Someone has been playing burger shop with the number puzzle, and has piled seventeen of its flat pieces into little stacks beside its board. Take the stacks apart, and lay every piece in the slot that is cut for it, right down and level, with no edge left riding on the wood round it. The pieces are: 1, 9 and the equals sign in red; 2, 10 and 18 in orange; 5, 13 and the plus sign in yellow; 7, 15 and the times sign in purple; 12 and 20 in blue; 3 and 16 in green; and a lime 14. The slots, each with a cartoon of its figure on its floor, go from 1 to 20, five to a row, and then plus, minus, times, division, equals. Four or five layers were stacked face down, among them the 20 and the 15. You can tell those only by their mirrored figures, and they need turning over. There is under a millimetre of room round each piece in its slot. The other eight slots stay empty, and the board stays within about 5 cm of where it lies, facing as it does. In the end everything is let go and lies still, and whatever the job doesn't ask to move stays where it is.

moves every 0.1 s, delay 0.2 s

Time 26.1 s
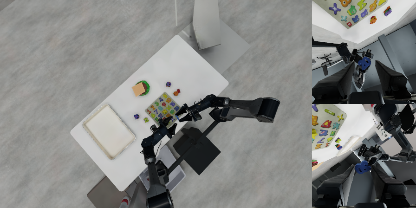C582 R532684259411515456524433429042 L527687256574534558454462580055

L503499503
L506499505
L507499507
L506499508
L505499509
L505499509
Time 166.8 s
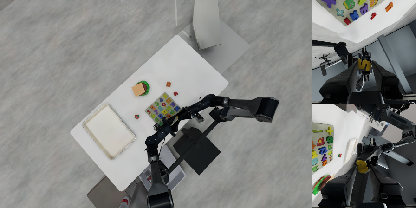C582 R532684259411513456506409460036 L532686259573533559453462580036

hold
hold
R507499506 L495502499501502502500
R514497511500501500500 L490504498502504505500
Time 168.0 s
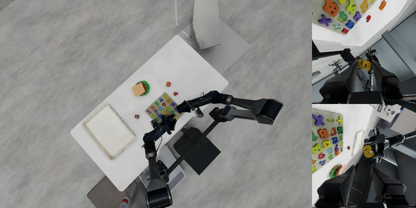C582 R533686274406522473491409459041 L529689261574540553473446579036

R490508536497516494509 L499511510506509513500
R492510539496517493500 L499512511507510513500
R493511542495519493500 L499513512507511515500
R495509535495516494500 L499512510506509512500
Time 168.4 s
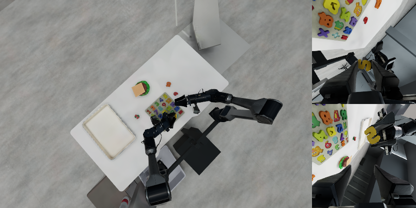C582 R529687285404527489478410463059 L529692264574546549488437577036

R496510537494517493500 L498513511507510513500
R497511541494519492500 L498514513508511515500
R499510533495516494500 L498511511507509512500
R501511535494517494500 L498512512507510513500
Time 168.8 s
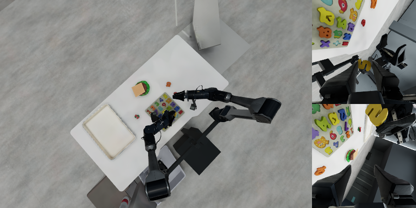C582 R528689296406534505466410471059 L529695267573551545505430571036

R503512539493519493500 L497514514508511514500
R505514544491522492500 L496516516510513517500
R508515545490524491500 L495517517511514518500
R511516542489524491500 L495516517511515518500
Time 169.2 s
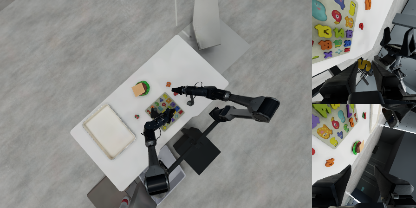C582 R529691307411541521456412484059 L528698271571557542522426563036

R513516539489523492500 L495516518511515518500
R515516536489523492500 L495516518511515518500
R516516533488523492500 L495516519511515518500
R518517530487523492500 L494516519511515518500
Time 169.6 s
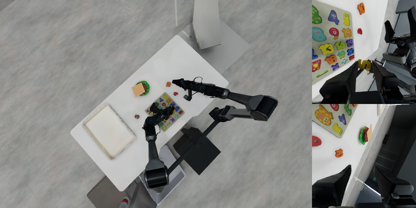C582 R532695320423551537447416505059 L526702276567564538545425548036

R519517527487523492500 L494516520511515518500
R520518523486522492500 L494515520511515518500
R521518520486522493500 L494515520512515518500
R521518516486521493500 L494515521512515517500
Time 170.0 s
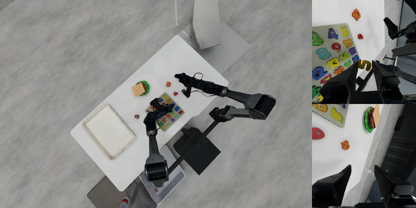C582 R538699329438562548444422529059 L525706281561571536564430529036

R522517514485521493500 L494515521511515517500
R522517510485521493500 L494514522511515517500
R522517507484521493500 L493513522511516518500
R521517502484520493500 L493513523512516518500
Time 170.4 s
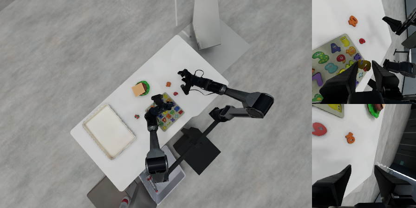C582 R544703334454573550449432553059 L524710286555576535579439509036

R521516499483520493500 L494513523512516518500
R520515495482519493500 L494513523511515517500
R520514493482519493500 L495512523511515517500
R519513489482518493500 L495511523511515517500
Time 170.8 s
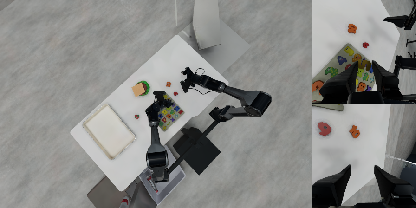C582 R551707334470584545458446573059 L522714293548581535588454487036

R518512486481518493500 L495510524512516518500
R516511483481518493500 L494512523511516518500
R515510481480517493500 L493514521511516518500
R513507478480516493500 L491520516510515518500
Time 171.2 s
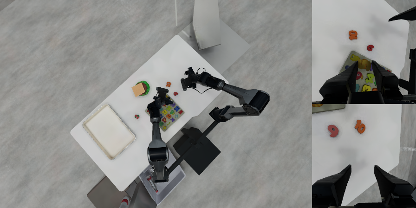C582 R556709331484593533472464589059 L520717299540584537590472466036

R512505476480515493500 L490525512509515518500
R509504482485511495500 L493519509506511513500
R507508483487509495500 L498518506504507509500
R506511484487508495500 L501516504503504506500
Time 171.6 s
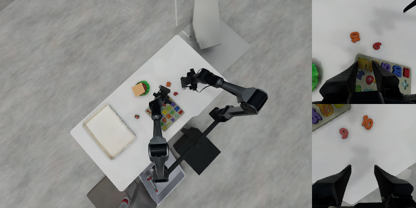C582 R560710324494599516487484598059 L518723303532586539585491449036

R505512484488508496500 L502516504503503504500
R504509489491506497500 L502514503502502503500
R503509494494503498500 L502510502
R502511497496501498500 L502506502
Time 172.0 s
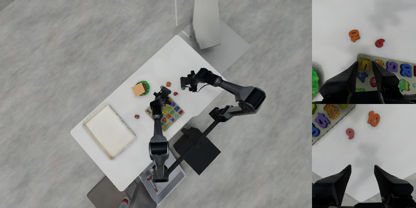C582 R561712320498600505495495600059 L517727303529587540583498444036

R502512498497501498500 L502504503
R502513498 L502504503
R502514498 L502504503
R502514498 L502503502
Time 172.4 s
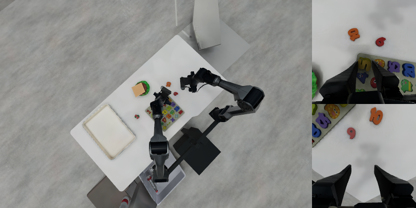C582 R561714319500600502497498600059 L517728303529587540582498443036

R502511498 L501502502
R502509498
R502507497
R503507497
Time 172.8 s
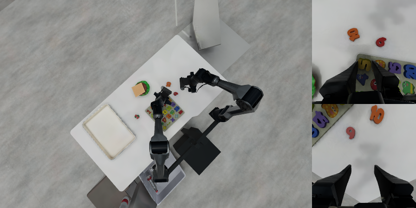C582 R561716319500600501497499600059 L518729303529587540583499444036

R503507497
R503506497
R502505498
R501503499
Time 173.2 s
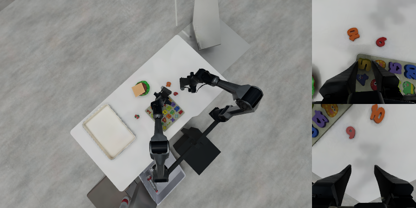C582 R561717319500600501497499600059 L518729303529587540583499444036

hold
hold
hold
hold
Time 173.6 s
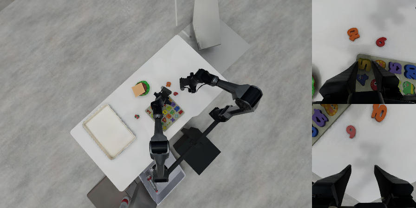C582 R562718318501600500498500600059 L518729304529587540583499444036

L501502501
L503505502
L503504502
L502504501
L501503500
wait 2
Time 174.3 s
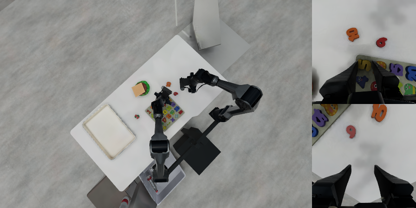C582 R562718318501600500498500600059 L519731304529587540583499444036

L500501499499500500514
hold
L500501499499500500496
L500501499500500500492
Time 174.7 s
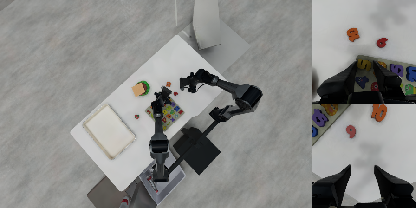C582 R562718318501600500498500600059 L518731304529587541583499444045

L500501499500500500495
hold
hold
hold
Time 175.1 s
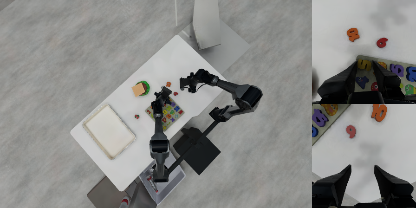C582 R562718318501600500498500600059 L518731304529587541583499444040

L501501498
L502501498
L503500498
L504499498
L502498499500500500504
L501498499
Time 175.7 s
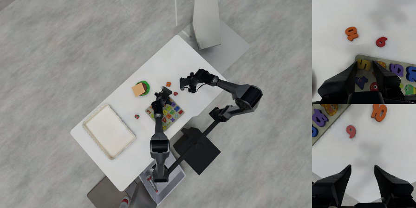C582 R562718318501600500498500600059 L519731304528587540583499444039

hold
hold
hold
hold
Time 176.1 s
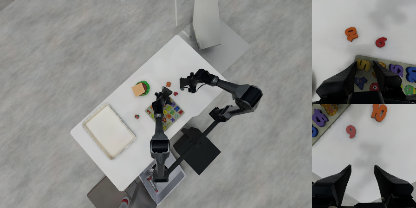C582 R562718318501600500498500600059 L519731304528587540583499444042

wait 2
R494502497 L500490500499500501500
R488504495 L500483500
R478506490501499501500 L488481494496498503518
R469507487 L477482489494496504518
R465506487 L467488483492494503508
R464506487 L460493480493493503500
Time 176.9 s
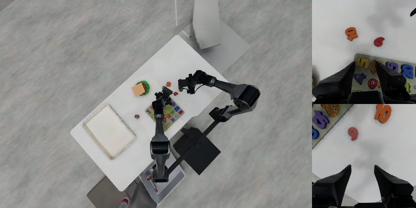C582 R559720316502600499497501600059 L519728301527589537583498444056

R468505488 L460497480494493502500
R471504489 L462500477493493502500
R473503490 L462500475492492502500
R474503491 L464500475492492502500
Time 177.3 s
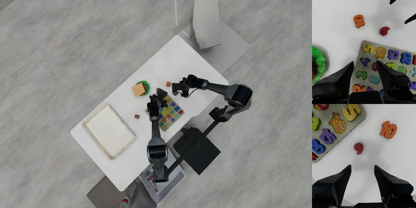C582 R549723311501600499497501600059 L507726295522593531587496450060

R478502493 L462499475492492503500
R481501494 L461500475491492504500
R483500495 L462500475491492504500
R487498498 L462500474491491504500
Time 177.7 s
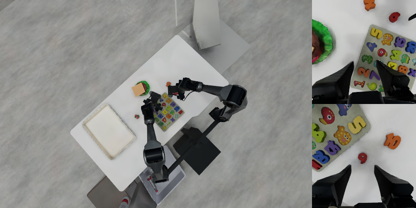C582 R542726308502600499498501600059 L496725288517596524591495458060

R491497500 L461500473491490504500
R494497502 L463500474491490504500
R495497502 L462500474491490504500
R495497502 L462500474492490504500
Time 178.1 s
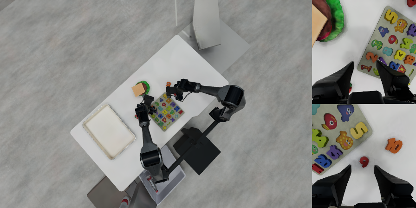C582 R540726307502600499498501600059 L484725280510598516595495468060

R495497502 L464500475492490504500
R495497501 L475500483495493503500
R497498501 L479499486495495503500
R498499500 L481499487496495503500
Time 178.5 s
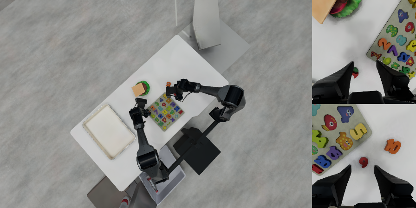C582 R539726307501600500498500600059 L472725272505600508598497479060

L481499487496495503500
L482498489497495502500
L485499490498496502500
L488499492498497502500
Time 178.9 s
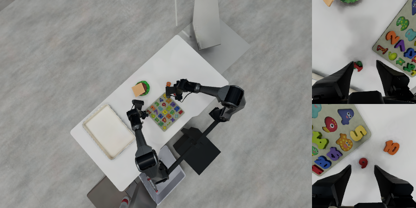C582 R539726307500600501497500600059 L467725269502600504599499484060

L489499493498497502500
L489499493498497501500
L489499493498497501500
L489499493498497501500
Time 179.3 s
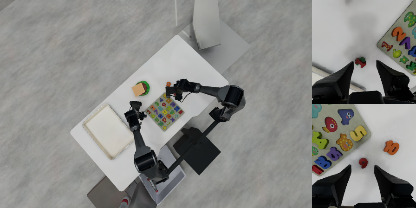C582 R539726307500600501497499600059 L464725266500600501599500487060

L490499494499498502500
L492499497
L494499498
L495499499
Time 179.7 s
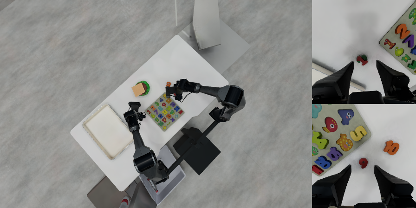C582 R539726307500600501497499600059 L463725265500600500599500489060

L496499499
L496499499
L496499499
L497500500
hold
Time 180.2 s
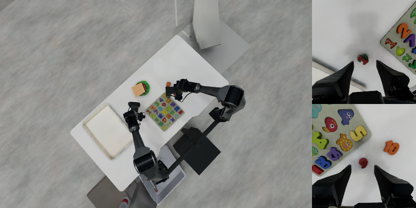C582 R539726307500600501497499600059 L462725264499600500599501489060

hold
hold
R500506501500503500495 L500500500499519500495
R499513501500505500495 L500500500499539501495
R499514501500504500492 L500505500499538501492
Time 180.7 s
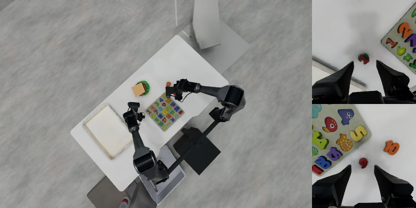C582 R539726307500600501498499600058 L461725264499600500599501488059

R501513500499502499492 L500510499499526501493
R503510499499500499492 L500512498500513500495
R504507499499500499492 L500512498499507500500
R504506499499500499493 L500512499499504500500
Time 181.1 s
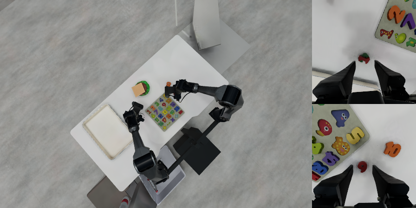C582 R537729308500600501501499600047 L461725264498600500590501456050

R505507498 L500513499
R505507498 L501513499
R505506498 L501513499
R505506498 L501513499
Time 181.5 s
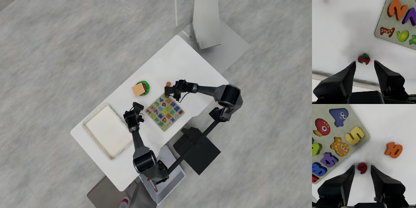C582 R537730308500600501501499600040 L461727264498600500588502453049

R505505498 L501511499
R505504498 L501510499
R505503499 L501508499
R505503499 L501507499
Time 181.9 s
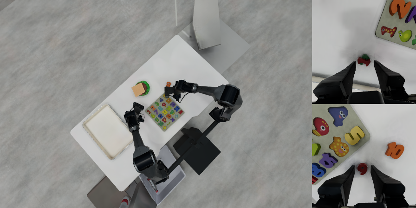C582 R537731308500600501501499600040 L461729263498600500588502453049

R504503499 L501507499
R503502499 L501507499
L501506499
R500500500500500500495 L500504500500501499495
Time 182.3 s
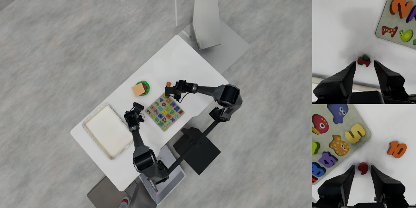C582 R538732307501600500501500600040 L461730263498600500588502453049

R500500500500500500495 L500501500500501499495
R500500500500500500492 L500500500500500500492
R500499500500500500492 L500500500500500500492
R500499500500500500492 L500499500500500500492
